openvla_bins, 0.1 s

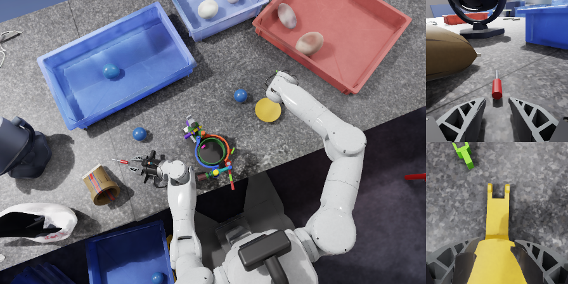R 290 -203 1284, 16 -1 99, 82 55 -13, 42. L -365 98 1250, -91 -12 39, 25 -92 30, 27. Camera 1257, 0 -24 -97

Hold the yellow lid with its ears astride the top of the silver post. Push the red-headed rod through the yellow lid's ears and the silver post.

129 128 131 128 128 128 135 124 128 128 128 127 128 84
